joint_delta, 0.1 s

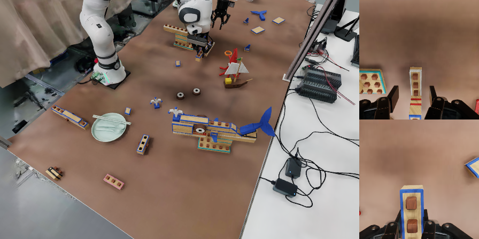R joints 63 22 -22 -124 13 144 119, 430 -149 86, 1 1 -100, -100 -4 -1, 32. L joints -66 14 24 -130 -48 149 -95, 423 121 134, 0 -38 -92, 100 4 -1, 52. Camera 838 -1160 901, -28 50 -82, 88 48 -1

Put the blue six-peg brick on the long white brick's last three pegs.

R541357458419411450565468 L500500500500500500500501
